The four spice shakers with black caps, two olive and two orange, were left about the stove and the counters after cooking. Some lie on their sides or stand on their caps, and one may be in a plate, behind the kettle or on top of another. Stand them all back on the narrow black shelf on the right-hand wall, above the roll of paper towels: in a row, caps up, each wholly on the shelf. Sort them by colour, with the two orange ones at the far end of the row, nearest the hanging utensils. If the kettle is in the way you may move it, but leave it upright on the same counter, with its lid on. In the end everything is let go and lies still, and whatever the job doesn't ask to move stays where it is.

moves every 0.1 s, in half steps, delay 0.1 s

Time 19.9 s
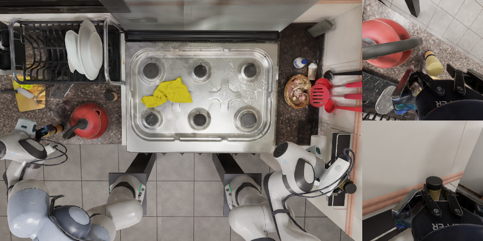C596 R660751157585522452451500413042e586681086 L336815203499600502413500451072e409676146

R511514509 L506506498
R508508508496504496516 L502504498500498500460
R506502506496502498516 L500500498500498500460
R504500504496502498516 L498500498500498500460
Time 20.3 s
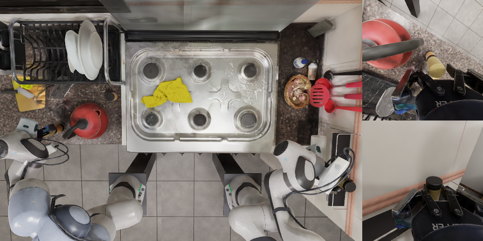C596 R661753158585521451450501413048e586680089 L337816203499600502413500451055e409676146

R502500502498500500510 L498498498500498500460
L498498498500498500460
R498504496 L500498498500498500460
R498502496 L500498498500498500460
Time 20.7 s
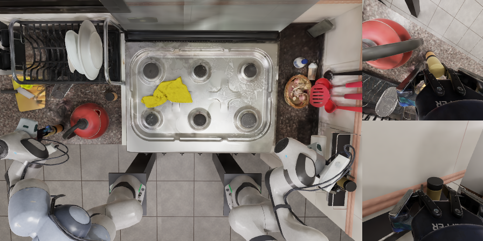C596 R662753159585520450449500414058e586678092 L337816203499600502413500451042e409676146

R498502496
R498502496
R496502496
R496502496
R496502496
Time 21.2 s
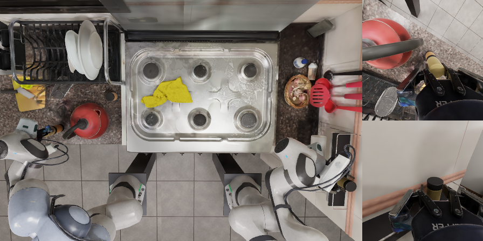C596 R662753158585520450449500414058e585678092 L337816203499600502413500450042e409676146

R496502496
R498500496
R498500498
hold
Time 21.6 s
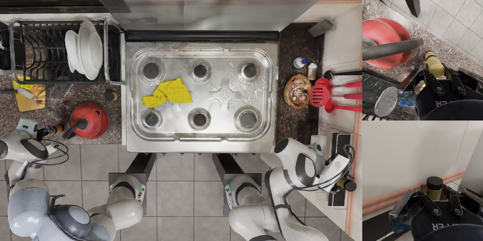C596 R662753158585520451450500414058e586679092 L337816203499600502413500450042e409676146

hold
hold
hold
hold
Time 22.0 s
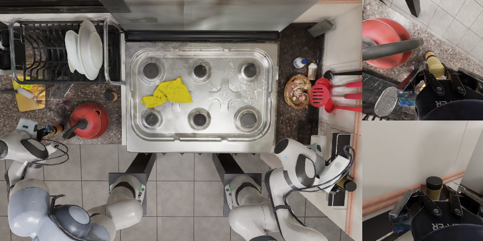C596 R661753158585521451450501414058e586679091 L337816203499600502413500450042e409676146

hold
hold
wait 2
R485490511 L502468500500500498490
R467482522500502500500 L504438500
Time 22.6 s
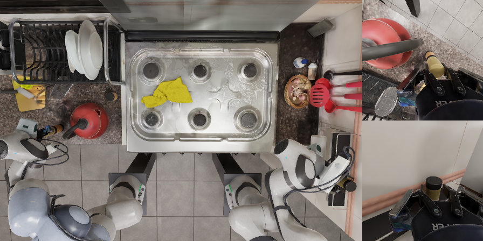C596 R661753158585521451450501413058e585679091 L337815203499600501413499450042e409675145

R461478524 L506428502502500496490
R446482531510508507500 L510408505504500492490
R436484536517514511500 L516400503505498488490
R430486540523518513500 L518396501505498486490
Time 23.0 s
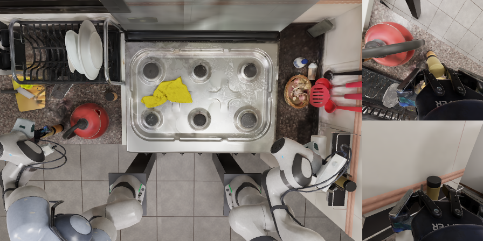C596 R656751162585524452450503413058e585679091 L339806203502600501413502450042e411674138

R426490542529524512524 L526396503507496484490
R424498544533528512524 L534398504507496482490
R434502540529528510522 L534414506505496484490
R434506542527530511509 L545420509505496484490
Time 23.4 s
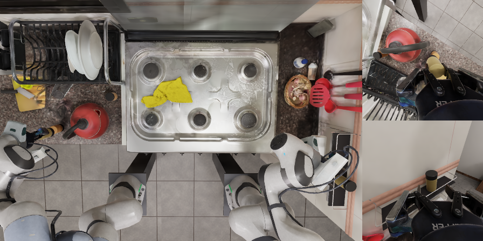C596 R648750168578539451443512418082e586679092 L344792203510599504415510449042e414672127

R430510546527532511500 L555424513505498482490
R434512546523532509500 L555432517505498484490
R431514552521534509500 L565432522507498482490
R429518556521536511500 L574434526509496479490
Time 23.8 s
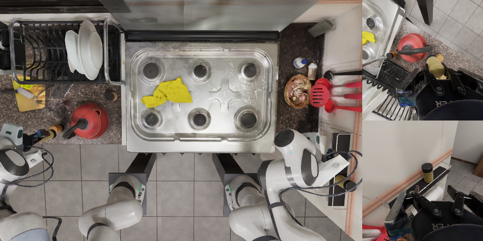C596 R640751171570551450434520428082e587678094 L351783203516599504416516448042e417672120

R433520554519534509500 L572440526509496479490
R431522558519536509500 L580442528511496479490
R427524558519540511500 L588442529511496477490
R431524554515538509500 L584448529509496479490
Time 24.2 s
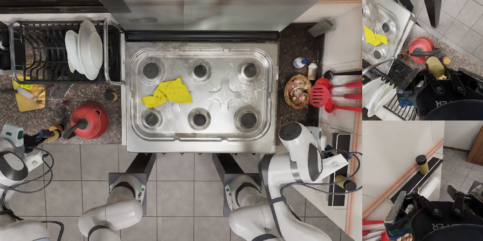C596 R633753177559562448423523440082e586676099 L360776204524597507419524447042e419672114

R429524558515540511500 L592452529509498479490
R425526560515542511500 L598456528511496477490
R431526556513540509500 L594462527511498477490
R431528556511542509500 L598464525511496477490
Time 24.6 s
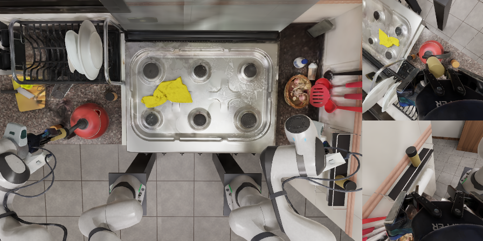C596 R624754182547571447414523455082e585674105 L371770207531595509422531446042e420673110

R429530558511544511500 L604466524509496477490
R433530554509542512500 L597468523509496477490
R433530556507544512500 L602468524509498477490
R429532558507548512500 L606470524511498475490
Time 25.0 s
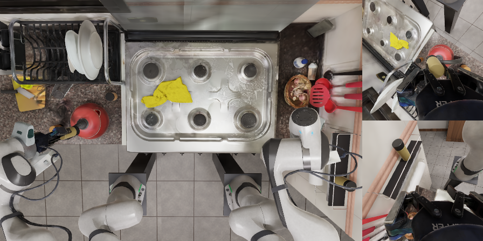C596 R617757188534578447407521470082e584673110 L383767209539592511426538445042e422674105

R435530556505546512500 L597472523509498477490
R433532558503546512500 L601474522509496477490
R431534558501548512500 L606474524509496475490
R435532556499546512500 L599476522509496477490
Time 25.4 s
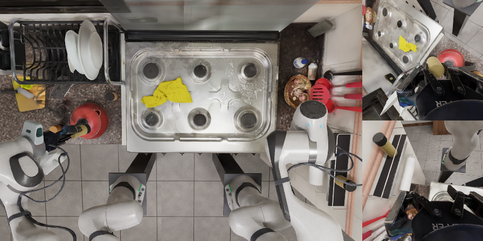C596 R608760193519583447402515488082e584672116 L396766211546588513430545445042e422675102

R435534556497548512500 L603478522509498477490
R431534560497550512500 L606478524511496475490
R437532556495548510500 L598480525511496477490
R435534558493548510500 L600482524511496477490
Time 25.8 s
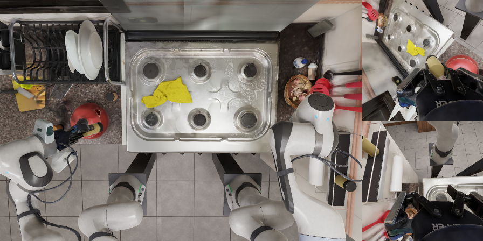C596 R600763198504585447401509507082e583671122 L409765213554583514434552445042e422676099

R433536558491550513500 L602484526511494477490
R437534556491546513500 L594484527511494479490
R435536558489548513500 L598486527509494479490
R433536560487550513500 L602488528509494477490
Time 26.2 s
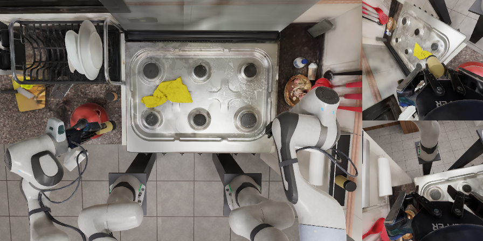C596 R593765203489585448403502525082e583671127 L422765215560578516439558445042e422676097

R437534556487546513500 L592488527509494477490
R437536558483546513500 L596490527509494477490
R433536560481548513500 L598490527509494477490
R437534558481544511500 L590490525509494479490
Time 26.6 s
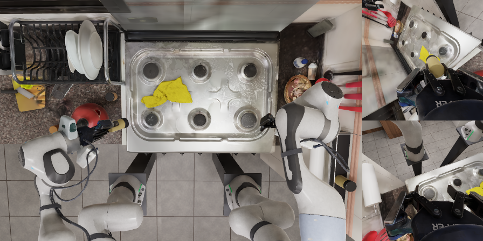C596 R584768208473582449409496542082e582672133 L435766217567572518446564445042e420677096

R435536560479544513500 L594492525509494477490
R433538560477546513500 L598494525509494477490
R439536558477542513500 L589494523509494479490
R437540558475542513500 L591498523509496479490
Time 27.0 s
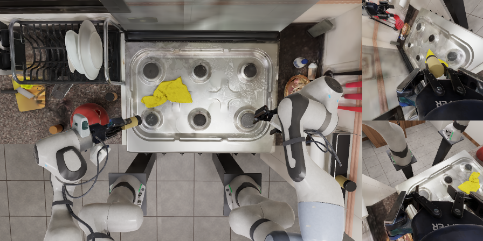C596 R576771213459577451418493557082e582673140 L448767219572566520452568445042e418677097

R433540560473544514500 L594500525509496477490
R439538556473540514500 L584500525509496479490
R437540558471540514500 L586508527509496479490
R435540560469542514500 L588514531509498479490
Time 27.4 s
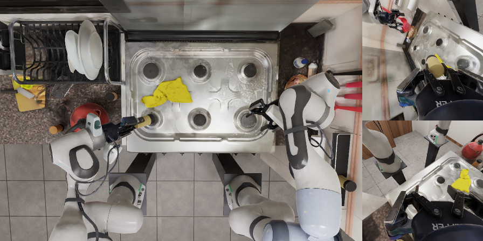C596 R568774218446569453429492570082e581674147 L460767220578559522460574446042e416676099

R439538556469538514500 L580518532507498482490
R439538556465538514500 L580528536505498482490
R435538556463538516500 L584532539505498482490
R439536552465534516500 L576532538503498484490
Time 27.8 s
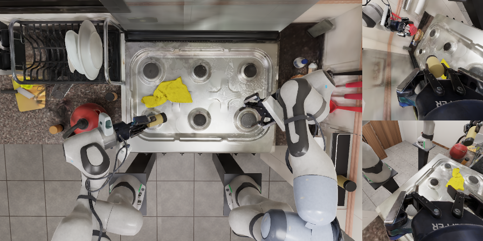C596 R560777224434561456442495581082e580676153 L473769221583550524468579447042e415675104

R437536550461532518500 L580536540503498486490
R433536548459532518500 L583536543503496484490
R436534546461528518500 L577532546505496486490
R432538546459528518500 L581536549505496486490
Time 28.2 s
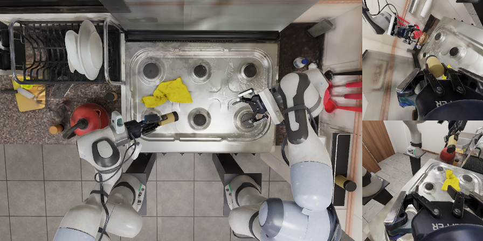C596 R552780228423550459453500588082e580679161 L484773222587542525476582448042e416673114

R429538548455528521500 L585540551505496486490
R432536546457524518500 L581538549505498486490
R432540544461520518500 L583542549503498484490
R428540542463518516500 L585546553503498484490
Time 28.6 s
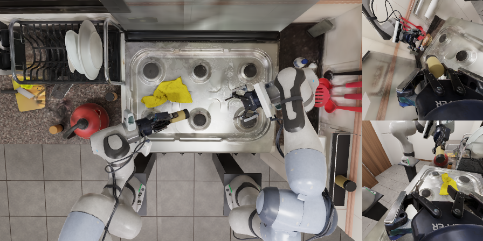C596 R544784231416538462462508592082e578683167 L495778224590535526482583448042e421671126

R424540540465518516500 L589550553505496484490
R426538534469514512500 L587550555505498488490
R433536528474510507500 L579548554506498492490
R441534523478508505500 L569540552506496494490
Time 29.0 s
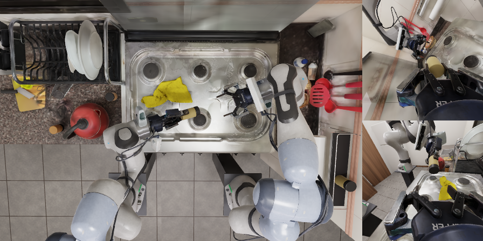C596 R535787233412530463465514593082e577686172 L507783227592528525488585448042e428672138

R447532523482508503500 L557534549506496496490
R453532525484508501500 L549528543506496496490
R459534522484508501500 L538522538506496498490
R461534520484508501500 L532516536506496498490
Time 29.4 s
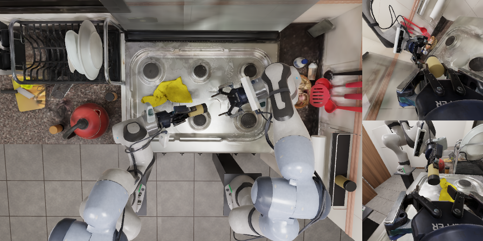C596 R530787234412529462465514593082e576687173 L513786230593527525489585448042e433674145

R463534518484508501500 L530512534506496498490
R465534516484508501500 L530510534506494498490
R465534514484508499500 L530510534506494498490
R465534512484508499500 L530512532506496500490
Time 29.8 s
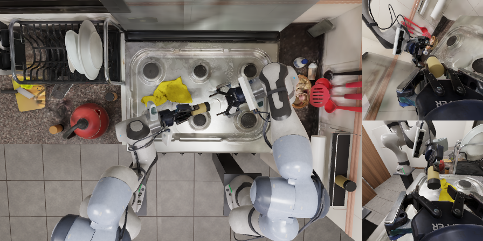C596 R529788234412528462465514593082e576687174 L516786231593526525490585448042e435674147

R465532512484508499500 L528512532506496500490
R469530512484508501500 L522514531504494500490
R473530512484508501500 L516514529504494500490
R475530513484508501500 L514516527504494502490
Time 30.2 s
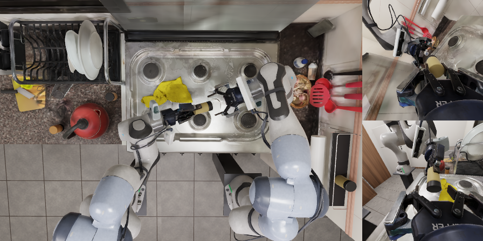C596 R527788234412529462465514592082e575688174 L518786232593526525491585448042e436675147

R477530513484508501500 L512514527504494502490
R477530513484508501500 L512514527504494502490
R481528511486506501500 L512514527504494502490
R486522509490504499500 L509516524504496502490
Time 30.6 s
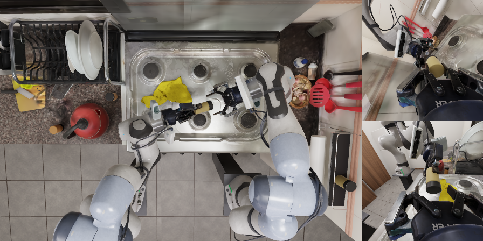C596 R525791235411526463467519593082e574689176 L519786233593525526491585449042e437675148

R494512508494502498500 L505514518
R500500508 L501508510
R504492508 L496502506
R504490504 L494496502
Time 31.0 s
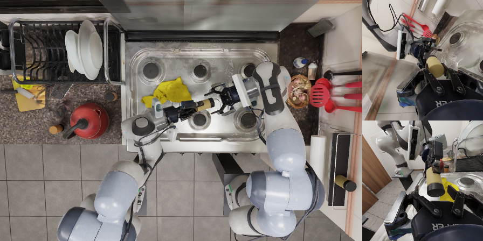C596 R524793236411526463468522592082e574691178 L520789236593526527491586449042e438676151

R504492500 L496492498
R502494496 L496492496
R502494494 L498492494
R500494492 L498492494
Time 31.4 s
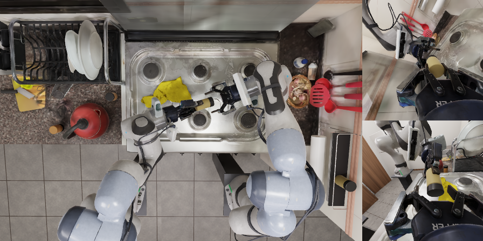C596 R524793237411526464469521593082e574691178 L520789236593526528491586449042e439676151

R500494492 L498492494
R500496492 L498492494
R502496494 L498492494
R502498494 L498492494
R502498494 L498494494
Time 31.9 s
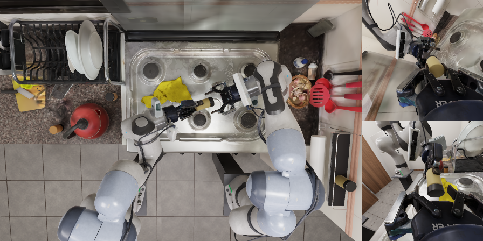C596 R524792236411526463468521592082e574691178 L520789236593526528491586450042e438676151

R500498496 L498496494
R500498496 L498498494
R500498496 L498500494
R500498496 L498500496
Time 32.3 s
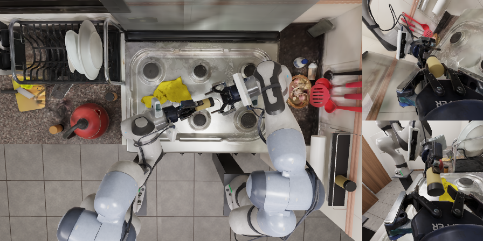C596 R524792236411526463468522592082e574690178 L520788236593526528491586450042e438676150

hold
hold
hold
hold
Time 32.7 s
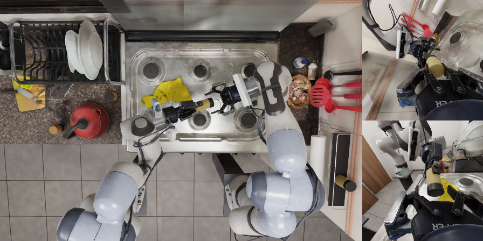C596 R524792236411526463468521592082e574690177 L519788235593526528491586450042e438676150

hold
hold
R502504500502500500460
R502504500502500500460
R502504500502500500460
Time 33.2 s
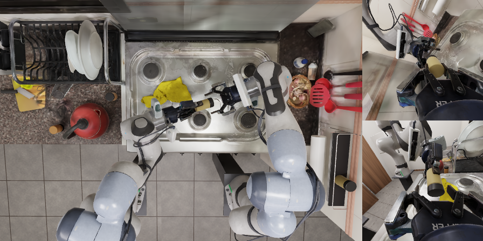C596 R524792236411526463468522592062e574690177 L519788235593526528491586450042e438676150

R502504500502500500460
R500500498500498500460
R500500498500498502460 L500498504
R500500498500498502460 L500498504
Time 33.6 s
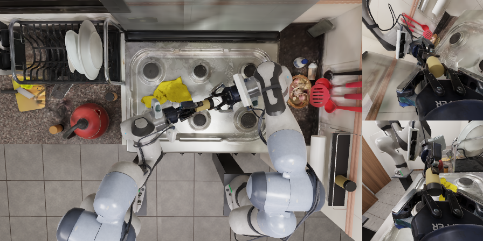C596 R524792236411526464469521593043e574690177 L520788235593526527491586449042e438676150

R500500498500498502460 L500498504
L500498504
L500498504
L500498504
L500498504
L500498504500500500540
L500498504500500500540
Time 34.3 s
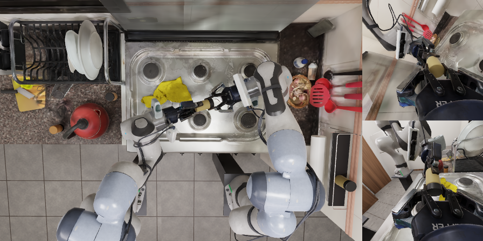C596 R524792236411526464469521593043e574690177 L520788235593526527491586449042e438676150

L500498504500500500540
L500500502500500500539
R500504504 L500506496498500500527
R500504504 L500508494498500500515
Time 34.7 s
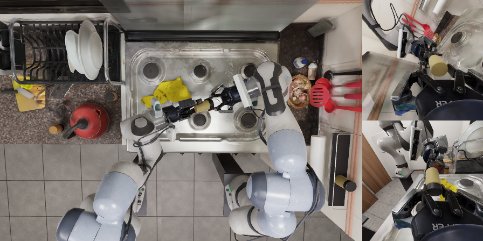C596 R524791235411525463467520592043e574690177 L520787236593525528492586450085e438676150

R500504504 L500508494
R500504506 L500508494
R502504506 L500508494
R500504506 L500508494
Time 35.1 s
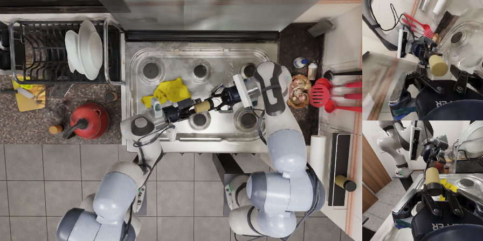C596 R524792235411525463467520592043e574690177 L520787236593525528492586450087e438676150

R500502506 L500506494
R500500506 L500504498
R500500506 L502502500
R500500506
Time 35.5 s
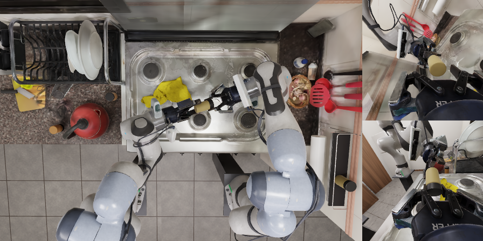C596 R524792235411525463467521592043e574690177 L519788235593526528491586450087e438676150

R524492507500502496490 L474492493498500500500
R548484507 L447484485
R554480507 L439480481498500502500
R566470496501502490490 L423468476494500502484
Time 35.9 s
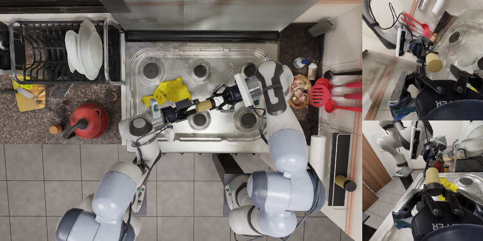C596 R528792236411527463468520593043e575690177 L515789235592527528491585448087e436675149

R569460482501500486490 L414458471488498505484
R570452470503500480490 L408454469486496507485
R568440458505500478490 L402454470484494509500
R567436450505502476490 L400458468482492509500
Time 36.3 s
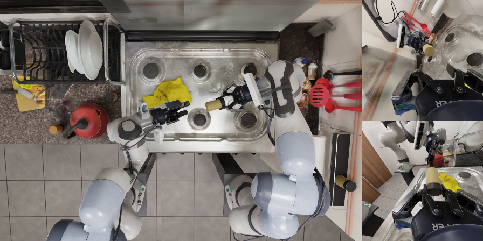C596 R540790236415536462468522592043e577687173 L503785233591532526489581442072e430673142

R563438442507504476490 L400462468480492509500
R558444437509504473490 L400466470481490511500
R556448431509504473490 L400468472483490511500
R552450429509504473490 L400470474483490511500
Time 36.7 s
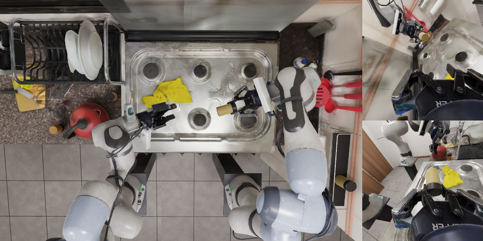C596 R551783230421548462471524592043e579681163 L488782229588539526487572432072e423671131

R550450429509506475490 L400472474482490509500
R550452427509506475490 L398476476482488509500
R548454427509506475490 L400478476485488511500
R548454425509506475490 L400480476485488511500
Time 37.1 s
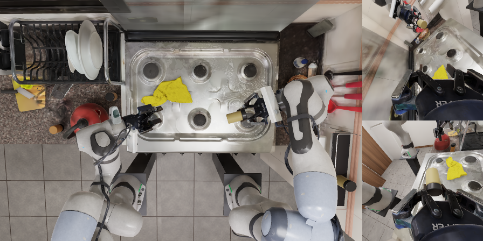C596 R561778222429561464474526593043e581675149 L474780226585547525487564424072e419672121

R548454425511504475490 L403480477485488511500
R548456425511504477490 L403480479485488511500
R546456425511504477490 L405482479484488509500
R546458423511506477490 L405482477484488509500
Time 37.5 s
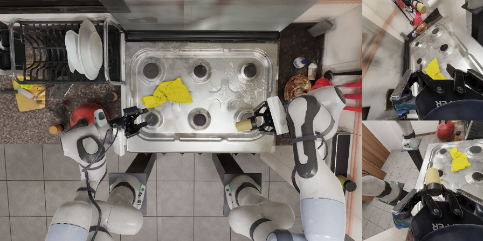C596 R570772214439571465477526594043e583672134 L459780224580555524487555417072e417673113

R544462425513506477490 L407484477484488507500
R544464425513504477490 L405486477484486509500
R542464424513504475490 L405486479484486509500
R540466426513504475490 L407486481484486509500
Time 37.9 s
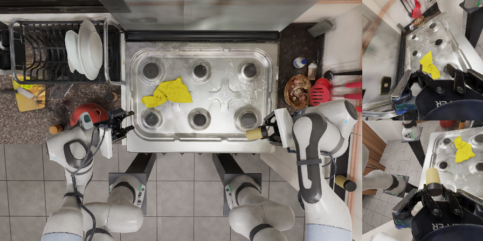C596 R580767206449580468482526595043e584672120 L444781220575562524491545411072e418673108

R540466424513502475490 L405486485486488509500
R540468424513502475490 L403486487486488509500
R538468422511502477490 L401488490486488509500
R538468420511502477490 L399492490484486509500
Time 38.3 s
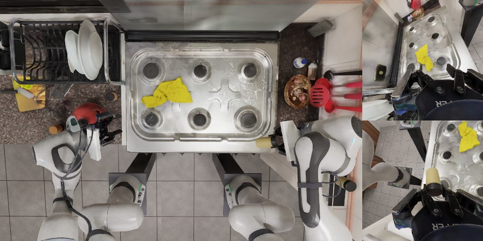C596 R589762198461588472486524596043e583674106 L430781217570567523495537407072e419674106

R540468420511502477490 L399496490485486511500
R540470420511500477490 L399500492485486511500
R540472420511500477490 L397504492483486511500
R540474420511500475490 L395508492483486511500
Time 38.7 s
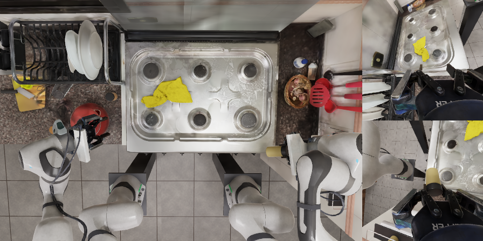C596 R599757189474593476489522597043e580677094 L417782214565572524501530405072e421674106

R538476422511500475490 L393512494481486511500
R538476424511500475490 L389518494481486511500
R540478424513500475490 L389522494481488511500
R540480424513500477490 L389524494481488511500
